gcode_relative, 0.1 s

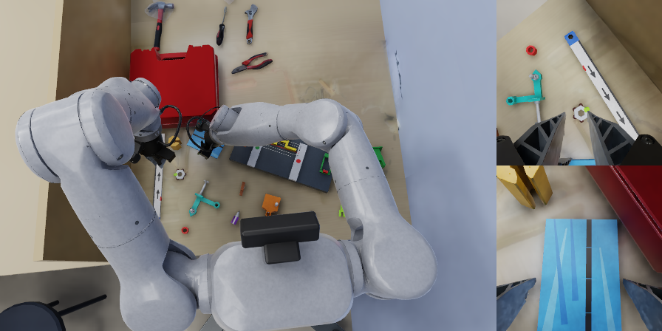R 444 146 16, 20 34 -92, 86 -52 0, 82. L 329 275 179, -27 5 -96, 58 80 -12, 21. Camera 22 50 1057, 30 -3 -95, -10 -99 0

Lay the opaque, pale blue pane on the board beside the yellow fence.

T1 G91 G1 X0.0 Y0.0 Z0.0 A-0.3 B0.0 C-0.3 S41.9
T2 G91 G1 X0.0 Y0.0 Z0.0 A0.0 B0.0 C0.0 S21.1
